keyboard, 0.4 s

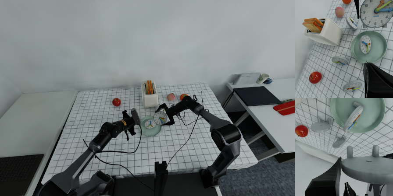R 69 687 439, -73 68 -5, 37 33 -87, 92. L -89 628 388, 38 68 63, 40 49 -78, 0. Camera 874, -2 74 67, 100 2 0

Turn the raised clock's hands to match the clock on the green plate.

R> a17 r23 w7 i3 q1 j8 x14 L> d36 f1 w13 k1 e1 j1
